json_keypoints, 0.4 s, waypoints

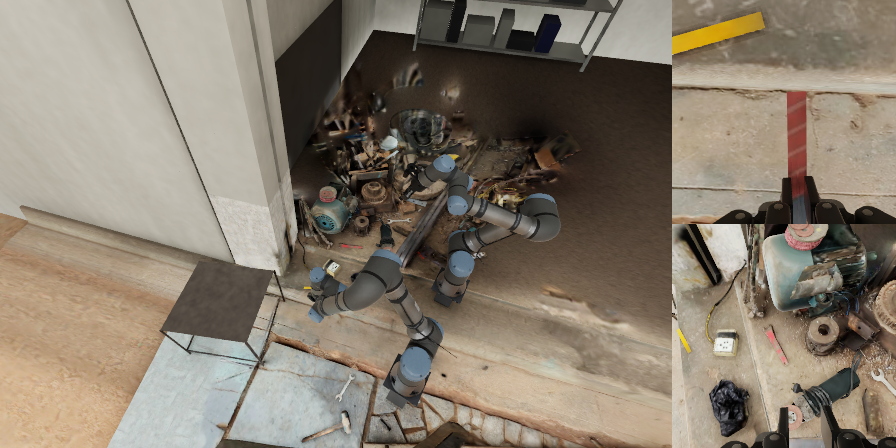R 377 -337 723, 48 1 -88, -2 -100 -2, 26. L 561 147 202, -1 0 -100, -95 -30 1, 12. Camera 35 817 1882, 34 -55 -76, -85 -53 0
{"right": {"points": [319.2, -337.5, 828.5, 377.1, -313.6, 723.6, 376.4, -359.4, 722.8]}, "left": {"points": [561.5, 146.8, 322.0, 545.4, 141.8, 202.1, 576.1, 151.5, 201.9]}}

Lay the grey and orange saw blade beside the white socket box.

{"right": {"points": [319.2, -337.5, 828.5, 377.1, -313.5, 723.7, 376.4, -359.5, 722.8]}, "left": {"points": [567.6, -25.4, 299.3, 556.7, -26.5, 179.4, 576.9, -24.4, 179.2]}}
